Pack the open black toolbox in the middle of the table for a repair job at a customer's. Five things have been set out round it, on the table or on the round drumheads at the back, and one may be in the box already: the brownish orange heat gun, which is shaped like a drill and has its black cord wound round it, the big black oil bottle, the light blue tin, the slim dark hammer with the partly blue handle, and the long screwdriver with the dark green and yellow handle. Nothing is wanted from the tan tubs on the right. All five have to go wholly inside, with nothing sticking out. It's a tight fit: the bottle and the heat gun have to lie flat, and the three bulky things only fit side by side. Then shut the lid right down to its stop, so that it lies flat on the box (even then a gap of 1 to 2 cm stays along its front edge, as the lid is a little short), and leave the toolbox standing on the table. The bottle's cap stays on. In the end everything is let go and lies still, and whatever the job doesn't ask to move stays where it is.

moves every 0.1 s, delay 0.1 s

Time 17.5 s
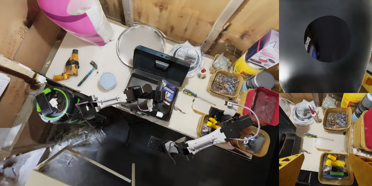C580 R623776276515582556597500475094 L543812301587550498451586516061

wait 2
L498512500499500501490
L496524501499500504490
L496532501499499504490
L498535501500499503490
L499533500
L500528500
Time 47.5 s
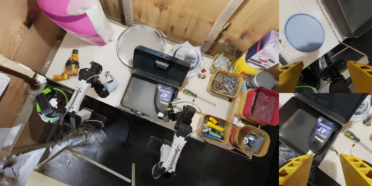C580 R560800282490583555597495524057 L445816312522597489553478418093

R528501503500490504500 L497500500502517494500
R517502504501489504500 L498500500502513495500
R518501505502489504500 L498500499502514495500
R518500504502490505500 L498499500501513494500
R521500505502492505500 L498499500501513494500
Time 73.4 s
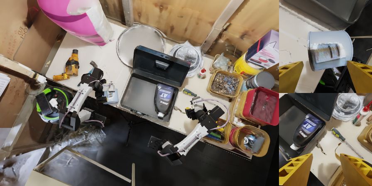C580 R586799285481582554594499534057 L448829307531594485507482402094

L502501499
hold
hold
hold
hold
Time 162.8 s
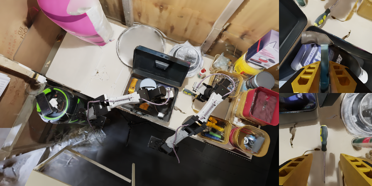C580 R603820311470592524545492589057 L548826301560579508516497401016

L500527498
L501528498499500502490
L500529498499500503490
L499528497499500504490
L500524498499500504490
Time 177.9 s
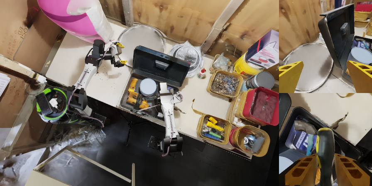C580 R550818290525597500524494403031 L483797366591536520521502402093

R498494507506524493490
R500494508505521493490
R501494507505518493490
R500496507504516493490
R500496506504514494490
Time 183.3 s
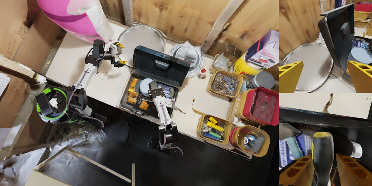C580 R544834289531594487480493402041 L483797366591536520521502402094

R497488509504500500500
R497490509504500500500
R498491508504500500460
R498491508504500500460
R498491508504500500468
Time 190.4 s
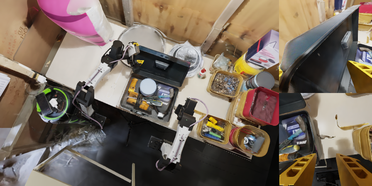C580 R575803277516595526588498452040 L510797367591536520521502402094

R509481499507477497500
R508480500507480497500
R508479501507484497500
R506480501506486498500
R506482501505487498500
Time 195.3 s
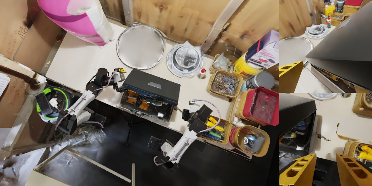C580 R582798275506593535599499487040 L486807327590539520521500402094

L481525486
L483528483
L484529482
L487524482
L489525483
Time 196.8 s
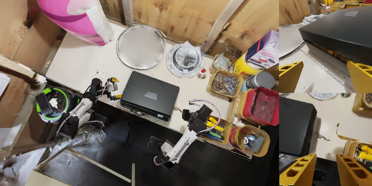C580 R582798275506593535599499487040 L473830317589541522523501403094

L489500490502503498500
L489501490501503499500
L489503489
L489502490502502499500
L492500492503502498500
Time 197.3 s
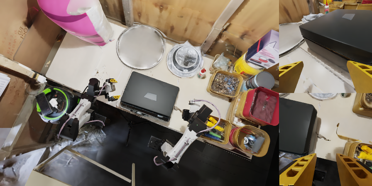C580 R582798275506593535599499487040 L469830316589541520522500402094

L494501492502502499500
L496503491
L497503492
L497502493
L497502493
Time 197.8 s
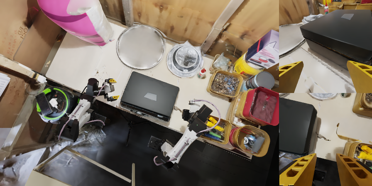C580 R582798275506593535599499487040 L468830315589540520521502402094

L497503493
L498503495
L499502498
L500502499
hold
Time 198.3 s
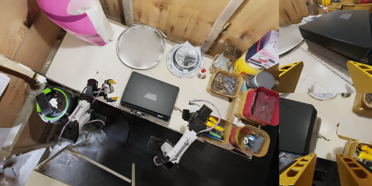C580 R582798275506593535599499487040 L467830314590539520520502402094

hold
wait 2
L490489501503500499500
L480478502507500499500
L470465502510501499500
L466454503515504499500
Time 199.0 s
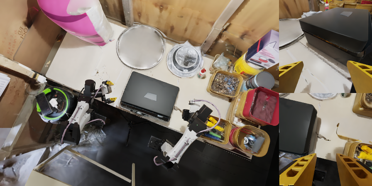C580 R582798275506593535599499487040 L462831311588542520524494403094

L475458503517506499500
L487467505521508499500
L493477504517507500500
L494483502511505500500
L494484503508503500500
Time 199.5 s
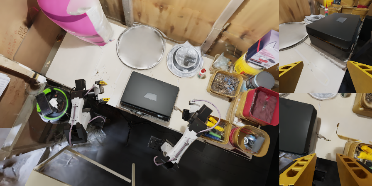C580 R582798275506593535599499487040 L453821309589541520523497403094

L494485504507503500500
L494486504506502499500
L495487505507502499500
L497489506507502500500
L499489507507502500500
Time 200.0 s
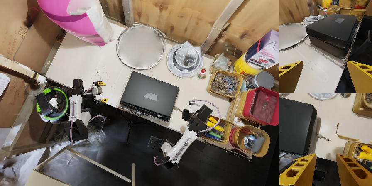C580 R582798275506593535599499487040 L451820308590540518521498402094

L499490506505501500500
L499490506503500499500
L500491506
L500493505
L500496502
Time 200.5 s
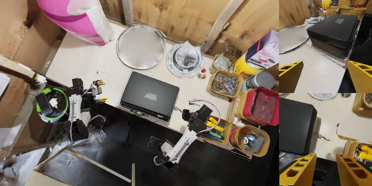C580 R582798275506593535599499487040 L451818309590540519520502402094

L500497501
hold
hold
hold
hold
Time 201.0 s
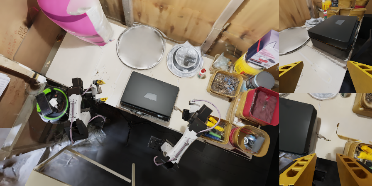C580 R582798275506593535599499487040 L451817310590539520520503402094

hold
hold
hold
hold
hold
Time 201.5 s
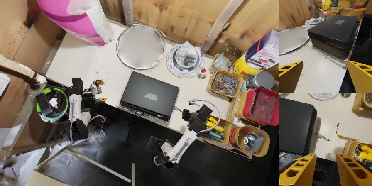C580 R582798275506593535599499487040 L451817310590539519520503402094

hold
hold
hold
hold
hold
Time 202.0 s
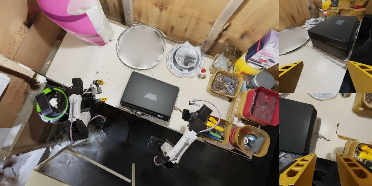C580 R582798275506593535599499487040 L451817310590539520520503402094

done
